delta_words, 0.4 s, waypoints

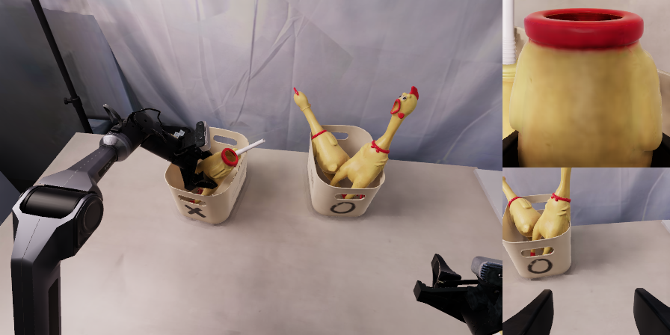R 322 446 206, 21 40 89, 97 0 -22, 57. L -105 586 535, 63 76 14, 10 10 -99, 77. Camera 727, 0 73 68, 100 0 0

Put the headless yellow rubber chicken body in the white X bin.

R right 0 tipaway 0 open 1 L down 1 tipaway 0 close 35
